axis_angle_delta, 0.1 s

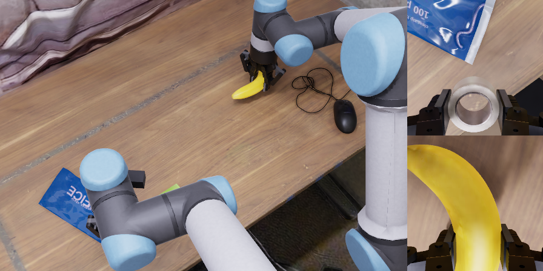R 595 -273 57, -2 1 -100, -96 -29 1, 31. L 380 288 143, 0 0 -100, -65 -76 0, 37. Camera -61 412 1136, 46 -34 -82, -60 -80 0

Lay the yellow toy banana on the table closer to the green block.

right position: 0.1 0.0 0.4; rotation: -0.26 -0.97 0.04 0.3; gripper: 0.0
left gripper: 0.0
